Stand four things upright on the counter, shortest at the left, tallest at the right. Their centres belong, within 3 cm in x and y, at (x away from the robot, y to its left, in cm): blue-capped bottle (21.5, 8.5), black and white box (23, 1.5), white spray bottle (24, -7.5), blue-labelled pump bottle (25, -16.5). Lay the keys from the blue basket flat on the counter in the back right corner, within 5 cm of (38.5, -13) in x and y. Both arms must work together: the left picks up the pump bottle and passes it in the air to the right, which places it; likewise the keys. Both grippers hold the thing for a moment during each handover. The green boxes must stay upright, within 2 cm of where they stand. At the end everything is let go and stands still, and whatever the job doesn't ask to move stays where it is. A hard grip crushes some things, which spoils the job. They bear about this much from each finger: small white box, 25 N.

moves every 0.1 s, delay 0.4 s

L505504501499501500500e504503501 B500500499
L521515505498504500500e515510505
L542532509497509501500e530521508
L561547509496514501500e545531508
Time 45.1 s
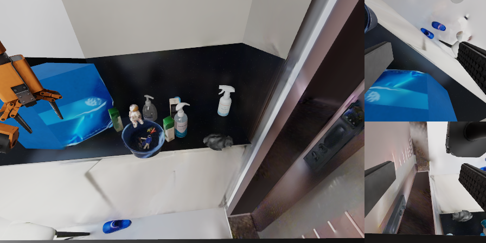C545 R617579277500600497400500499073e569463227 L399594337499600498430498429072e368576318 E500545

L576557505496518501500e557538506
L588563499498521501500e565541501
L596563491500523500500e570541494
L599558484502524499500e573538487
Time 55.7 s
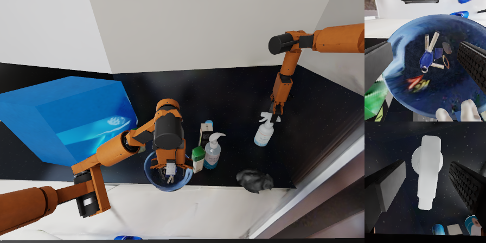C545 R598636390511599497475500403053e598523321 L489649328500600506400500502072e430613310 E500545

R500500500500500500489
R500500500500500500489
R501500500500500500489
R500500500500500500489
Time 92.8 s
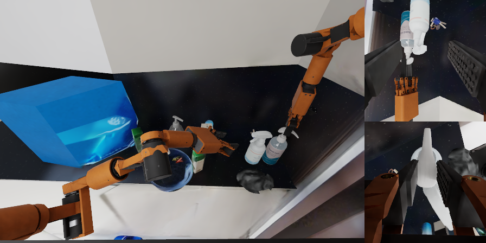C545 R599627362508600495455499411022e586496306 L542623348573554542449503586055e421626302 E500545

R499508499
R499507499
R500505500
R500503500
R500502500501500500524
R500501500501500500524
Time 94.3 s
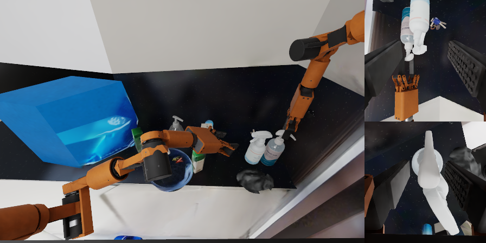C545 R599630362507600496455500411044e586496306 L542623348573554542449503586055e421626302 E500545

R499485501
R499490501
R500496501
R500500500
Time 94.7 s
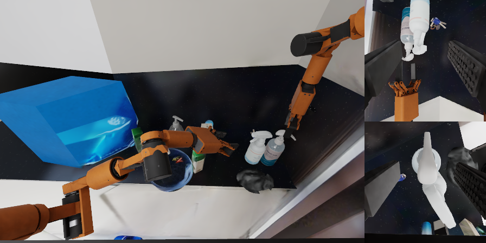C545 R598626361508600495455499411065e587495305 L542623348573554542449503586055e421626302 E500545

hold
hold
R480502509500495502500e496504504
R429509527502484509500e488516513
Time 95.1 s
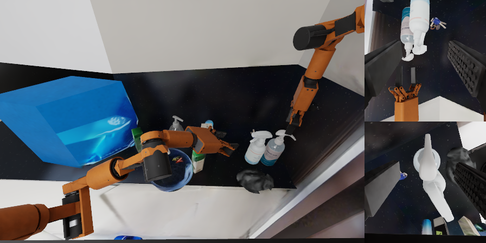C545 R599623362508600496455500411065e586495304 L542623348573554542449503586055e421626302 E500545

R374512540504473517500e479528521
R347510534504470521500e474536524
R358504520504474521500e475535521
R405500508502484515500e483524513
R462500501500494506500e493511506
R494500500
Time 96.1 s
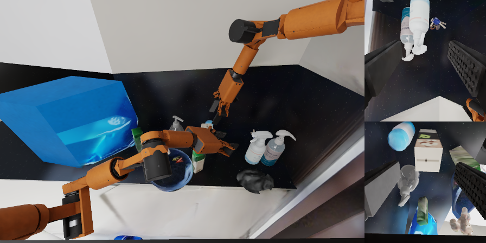C545 R529625378474596499502500400065e575510314 L542623348573554542449503586055e421626302 E500545

R496521500e495511505
R487560499500501498500e485532515
R484568496e483538516
R490536495e491520508
R498509498
hold
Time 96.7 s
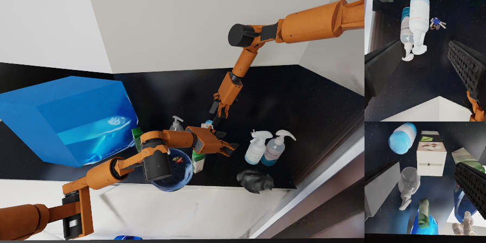C545 R527636379475597501501501400065e574514316 L542623348573554541449503586055e421626302 E500545

hold
hold
R500500500500500500495
R500500500500500500495
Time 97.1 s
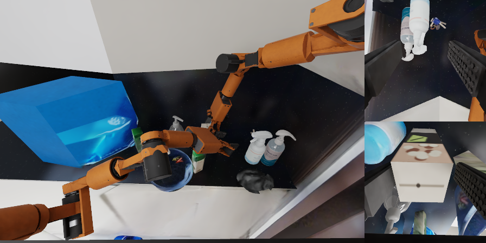C545 R524647376475597498502499400065e571522319 L542623348573554542449503586055e421626302 E500545

R500499500500500500495
R500499500500500500493
R500500500500500500493
R500500500500500500493
R500500500500500500495
hold
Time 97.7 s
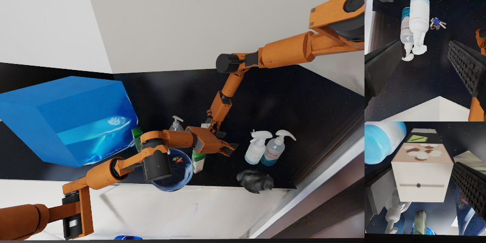C545 R524646376475597498502499400059e571522319 L542623348573554542449503586055e421626302 E500545

hold
hold
hold
hold
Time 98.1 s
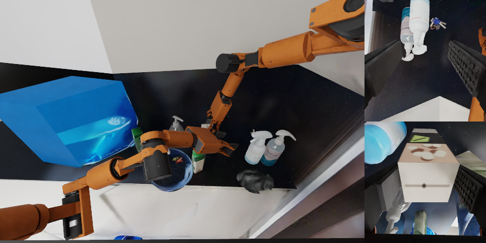C545 R524646376475597499502499400050e571522319 L542623348573554542449503586055e421626302 E500545

R500500500500500500495
R500500500500500500495
R500500500500500500495
R500500500500500500507
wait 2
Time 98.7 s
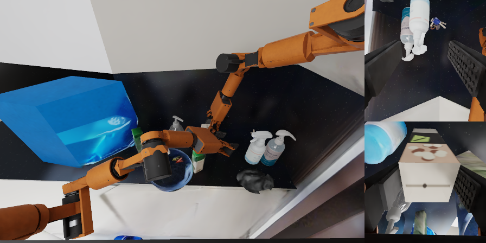C545 R524646376475597499502499400049e571522319 L542623348573554542449503586055e421626302 E500545

hold
hold
hold
hold
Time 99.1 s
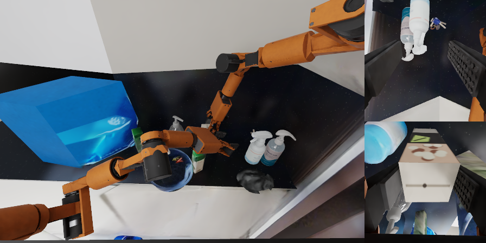C545 R524646376475597499502499400049e571521319 L542623348573554542449503586055e421626302 E500545

R500497500
R500495500
R504491500
R507489500
R506491500e513495500
R503496500e511499501
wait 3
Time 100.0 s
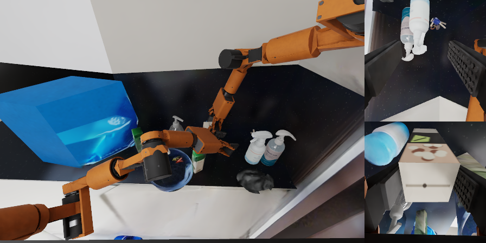C545 R526642377476597499501500400049e572519318 L542623348573554542449503586055e421626302 E500545

hold
R509500498e507496499
R533499493e523487497
R556498485501502499500e539477492
R564497478501503499500e548473488
R555496475500502501500e545477486
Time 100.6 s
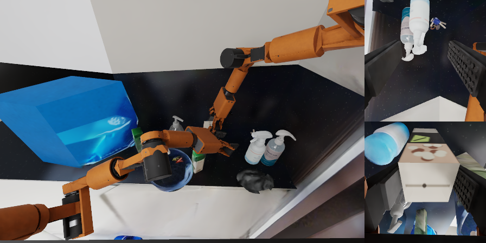C545 R527642376475597499501499400049e578517318 L542623348573554542449503586055e421626302 E500545

R535497482e530486490
R514498493e513494495
R502499499
hold
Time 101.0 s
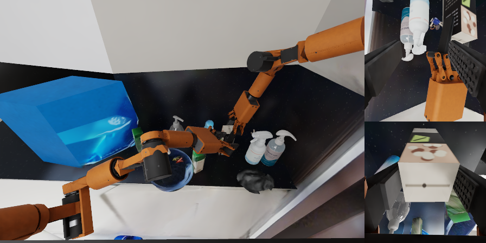C545 R551642367476597500500500400049e591510315 L542623348573554542449503586055e421626302 E500545

hold
hold
R499504500
R499509499
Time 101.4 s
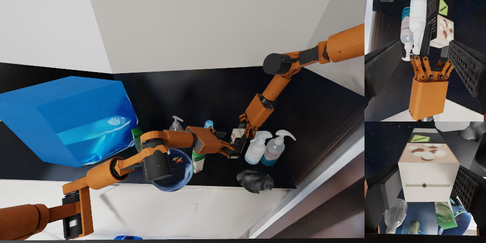C545 R555642365476597499499499400049e596508313 L542623348573554542449503586055e421626302 E500545

R500507500
R500504500
R500503500
R500502500500500500514
R500501500500500500513
R500500500500500500510
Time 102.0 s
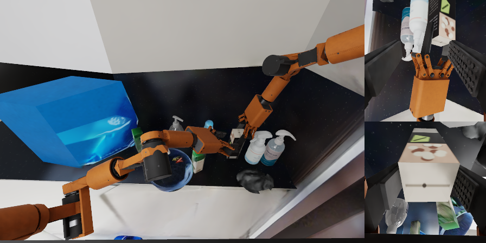C545 R555643366475597500499500400049e596508314 L542623348573554542449503586055e421626302 E500545

hold
hold
hold
hold
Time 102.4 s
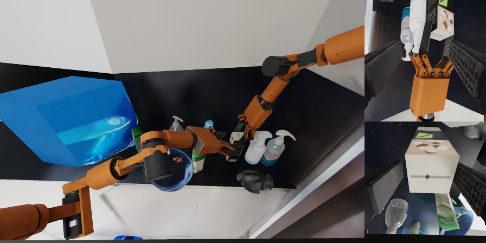C545 R555643366475597500499500400060e596509314 L542623348573554542449503586055e421626302 E500545

R502494500500500500496
R503488500
R503486500
R503486500
R504486500
R504486500
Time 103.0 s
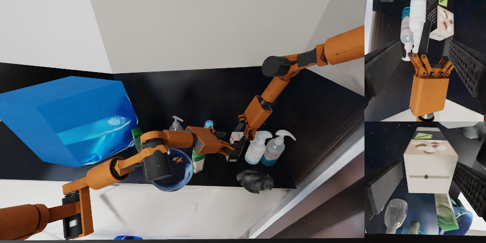C545 R556642365476597500499499400057e597507313 L542623348573554542449503586055e421626302 E500545

R502491500
R500496500
hold
hold
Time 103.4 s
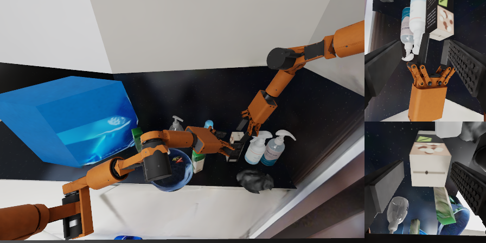C545 R557637366476597500499500400057e598505311 L542623348573554542449503586055e421626302 E500545

hold
R490493510501506501500e492498499
R472478528502517504500e477493497
R467473531502518505500e474492496
R482486515501508503500e486496498
R496497502
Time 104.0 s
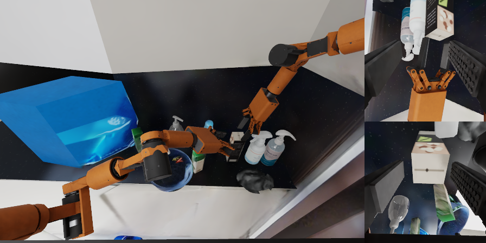C545 R557635367476597501495500400057e596503310 L542623348573554542449503586055e421626302 E500545

hold
hold
hold
hold
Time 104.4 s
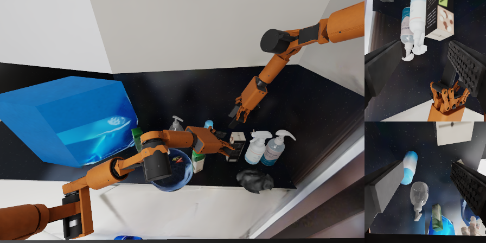C545 R547628375471595507480501402057e590502310 L542623348573554542449503586055e421626302 E500545

R491510512501506501500e491508506
R470531536502519506500e473528519
R453547550502527510500e461544527
R459541538501521508500e467539521
R481519514501508503500e485518508
R496504502
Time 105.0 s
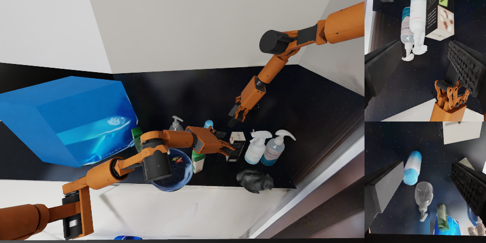C545 R543632383469594514466502406057e586506312 L542623348573554541449503586055e421626302 E500545

hold
hold
hold
hold
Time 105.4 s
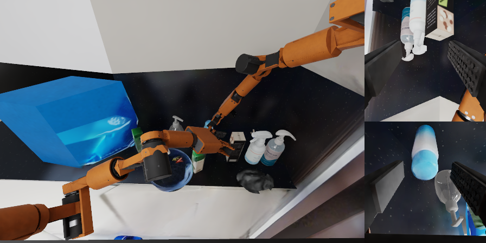C545 R531644391465592520450500414057e577517318 L542623348573554542449503586055e421626302 E500545

R497507502e498506503
R492520506500502500500e493517507
R492523506e492520508
R495513502e495511504
R499503500
hold
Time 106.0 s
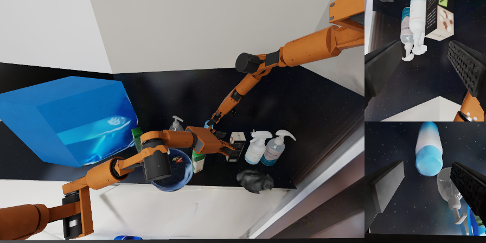C545 R531645395465591522447501415057e577518319 L542623348573554542449503586055e421626302 E500545

hold
hold
R500500501500501500495
R500500500500501500495
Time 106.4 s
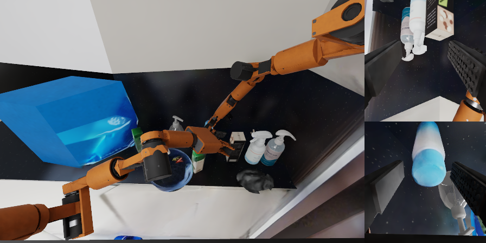C545 R529650394465591521447500415057e575522320 L542623348573554542449503586055e421626302 E500545

R500500500500500500491
R499499501500500500491
R500500500500500500491
R500500500500500500491
R500500500500500500491
R500500500500500500491
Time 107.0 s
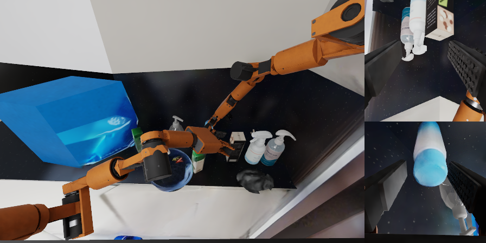C545 R529650394466591521447500415046e575522320 L542623348573554542449503586055e421626302 E500545

R500500500500500500491
R500500500500500500495
R500500500500500500495
R500494499500500500495
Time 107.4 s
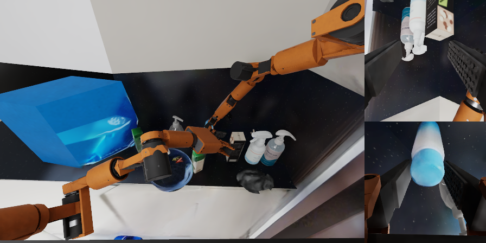C545 R529650394466591521447500415038e575522320 L542623348573554542449503586055e421626302 E500545

R500487499500500500505
R500485499
R501486499
R501492500
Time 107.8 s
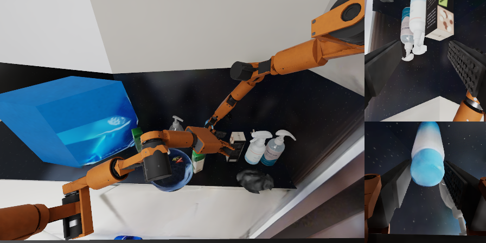C545 R529650394466592521447500415038e575521320 L542623348573554542449503586055e421626302 E500545

R500497500
hold
Re505501501
Re505501501
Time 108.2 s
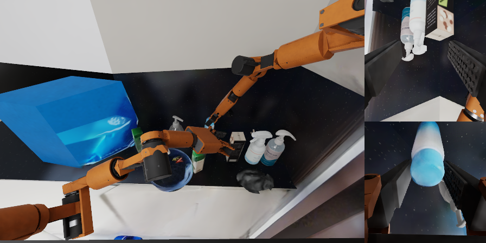C545 R530645394466592521448501415038e575518319 L542623348573554542449503586055e421626302 E500545

hold
hold
hold
hold
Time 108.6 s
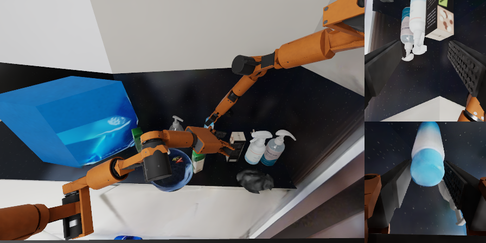C545 R529645393466592521447500415038e576518319 L542623348573554542449503586055e421626302 E500545

R502501496500498500500e503500500
R506503487499492499500e509498500
R510505474499486498500e516496500
R512505464499481499500e522493498
R512503459499478500500e525492498
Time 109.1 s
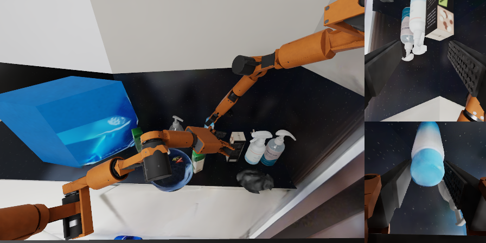C545 R530645393466592521449500414038e578518319 L542623348573554542449503586055e421626302 E500545

R510500458499478501500e526493497
R507498461500479502500e524493496
R504497469500483502500e519495497
R502497481500490501500e512497498
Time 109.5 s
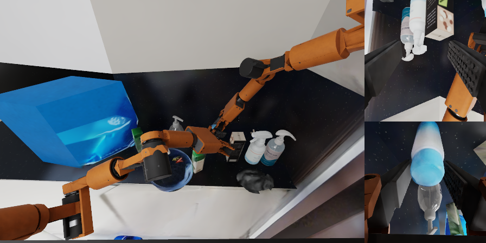C545 R534647379463592510474500403038e585516318 L542623348573554542449503586055e421626302 E500545

R501499493500496501500e505499499
hold
hold
hold
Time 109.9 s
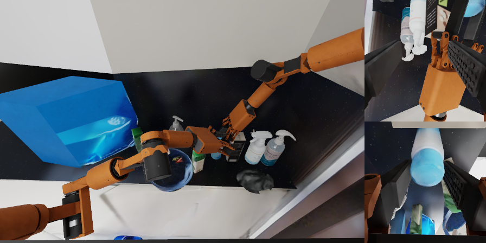C545 R536646364460592499499499400038e592514317 L542623348573554542449503586055e421626302 E500545

hold
R500506500
R499512499501500499500
R499509500
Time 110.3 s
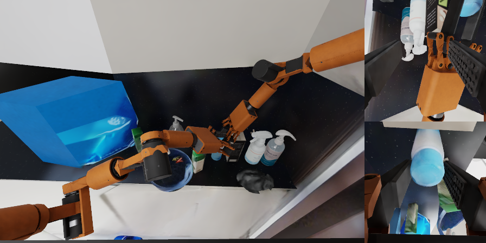C545 R536646365459591499501499400038e593513317 L542623348573554542449503586055e421626302 E500545

R500505500
R500503500
R500502499500500500517
R500501500500500500517
R500500500500500500514
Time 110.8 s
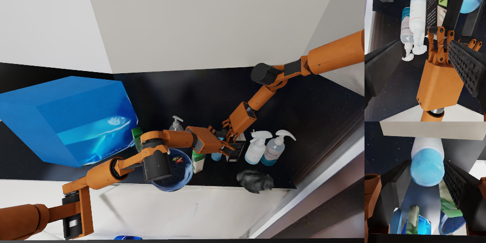C545 R536648365460592501500501400038e592514317 L542623348573554542449503586055e421626302 E500545

hold
hold
hold
hold
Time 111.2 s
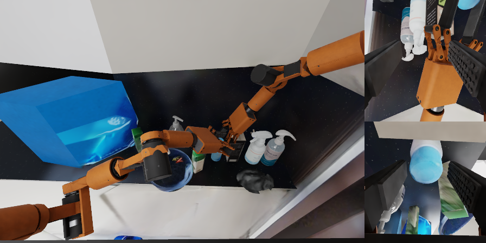C545 R536649365460592501500501400053e592514318 L542623348573554542449503586055e421626302 E500545

R502495500
R505489500
R506487500
R506486501
R506487500
R506487500
R506487500
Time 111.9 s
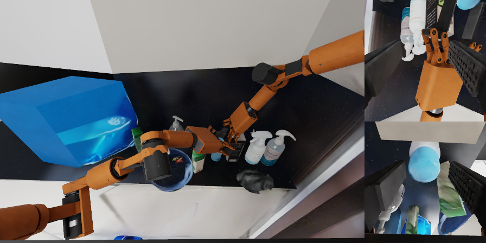C545 R538646365460592501500501400053e593513317 L542623348573554542449503586055e421626302 E500545

R506487500
R506487500
R506487500
R504492501
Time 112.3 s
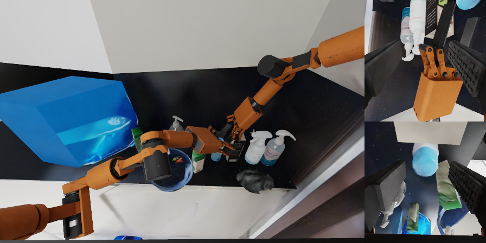C545 R540641365460592501500501400053e595509314 L542623348573554542449503586055e421626302 E500545

R501497501
hold
hold
hold
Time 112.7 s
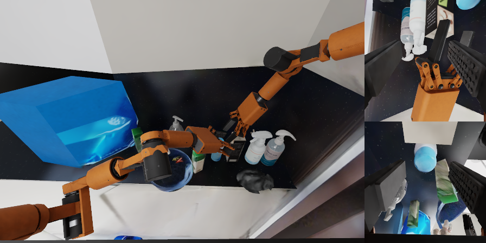C545 R542636365460592501500501400053e597507313 L542623348573554542449503586055e421626302 E500545

hold
hold
hold
hold
